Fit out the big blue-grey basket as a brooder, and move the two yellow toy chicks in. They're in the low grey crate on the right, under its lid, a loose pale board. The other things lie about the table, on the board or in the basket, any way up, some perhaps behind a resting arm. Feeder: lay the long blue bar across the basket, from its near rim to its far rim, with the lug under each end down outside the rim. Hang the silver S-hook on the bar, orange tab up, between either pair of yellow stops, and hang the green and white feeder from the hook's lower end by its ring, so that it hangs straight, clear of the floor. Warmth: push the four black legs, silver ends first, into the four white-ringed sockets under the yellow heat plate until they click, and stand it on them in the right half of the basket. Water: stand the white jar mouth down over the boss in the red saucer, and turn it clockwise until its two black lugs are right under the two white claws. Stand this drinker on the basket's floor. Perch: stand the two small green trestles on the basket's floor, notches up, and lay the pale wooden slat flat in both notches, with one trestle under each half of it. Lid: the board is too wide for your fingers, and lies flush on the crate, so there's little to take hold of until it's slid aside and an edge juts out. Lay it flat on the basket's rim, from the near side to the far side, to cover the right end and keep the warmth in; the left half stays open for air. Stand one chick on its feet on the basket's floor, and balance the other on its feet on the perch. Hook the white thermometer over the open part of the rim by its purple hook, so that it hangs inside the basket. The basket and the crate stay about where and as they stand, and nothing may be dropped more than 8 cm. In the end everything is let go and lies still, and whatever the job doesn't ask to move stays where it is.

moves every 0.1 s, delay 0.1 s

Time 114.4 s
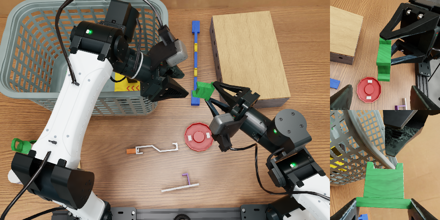C570 R518653317427506568526411537047 L503645318581557489511467406055

L503494497497500496500
L503495498498500496500
L502496499
L501498499
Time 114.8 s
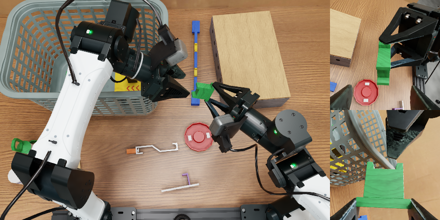C570 R518653317426506567526411536047 L504645317583555488510464407055

hold
hold
hold
hold
